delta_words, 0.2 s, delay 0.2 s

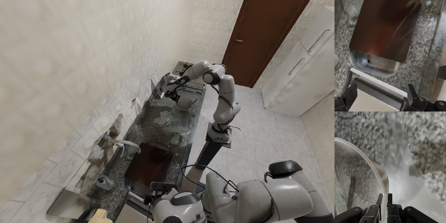R 114 1060 1026, 31 94 -15, -85 34 40, 10. L -52 837 96, -20 92 34, 97 23 -5, 80. Camera 1150, 1 77 64, 100 -1 0

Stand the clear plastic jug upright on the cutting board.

R left 3 down 3 away 3 tipaway 1 close 10 L right 0 open 1
